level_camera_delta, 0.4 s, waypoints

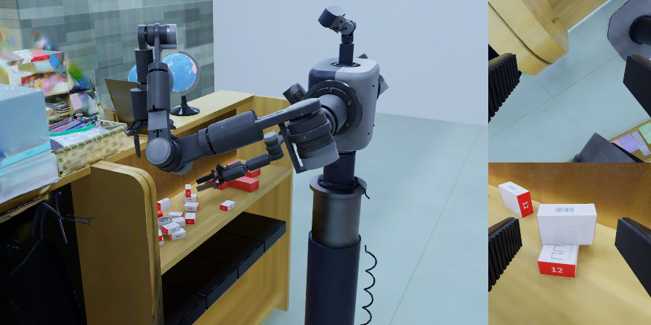R -183 823 1992, -93 35 -9, -9 0 100, 68. L -263 512 1474, 2 100 0, 90 -2 43, 74. Camera 883, 0 34 94, 100 0 0

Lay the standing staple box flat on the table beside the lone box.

R489500502500500500502 L500500500500500500500
